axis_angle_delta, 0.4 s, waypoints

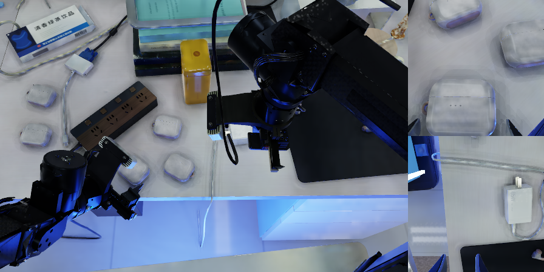R 257 -134 171, 0 7 -100, 100 -10 -1, 24. L 265 113 21, 50 -51 -70, -72 -70 0, 71. Camera 21 -2 688, 43 -7 -90, -11 -99 3

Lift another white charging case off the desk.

right gripper: 2.2
left position: 0.6 -0.5 -0.6; rotation: -0.57 -0.82 0.12 0.9; gripper: 7.2
